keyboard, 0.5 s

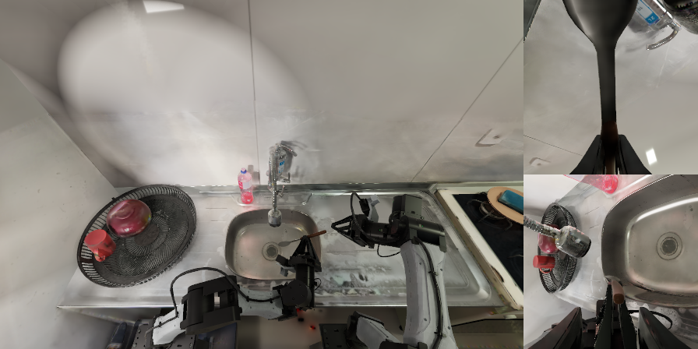R 216 604 308, -69 57 44, 63 78 -1, 36. L 125 687 307, 15 -11 98, -60 -80 0, 11. Camera 1013, -3 75 66, 100 3 0

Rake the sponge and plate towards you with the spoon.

R> x1 L> w1 x11
